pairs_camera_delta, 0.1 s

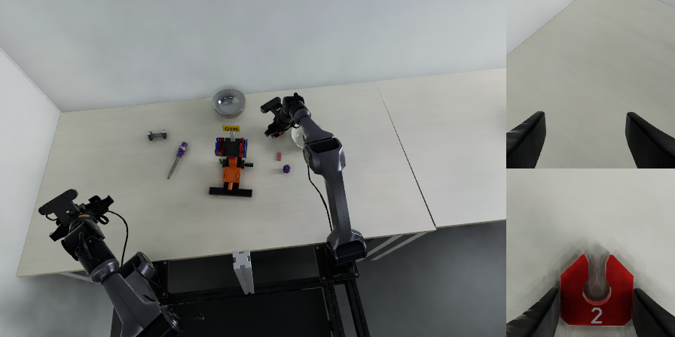R 105 -157 1199, -14 28 95, 80 -53 28, 54. L -479 114 810, -49 -18 85, 76 -57 32, 63. Camera 998, -1 -47 -88

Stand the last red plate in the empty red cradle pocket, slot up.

R: position x=+0 y=+0 z=+0 grip=-40 | L: position x=+1 y=-2 z=+1 rotation rx=+0.0 ry=+0.4 rz=+0.5 grip=-3
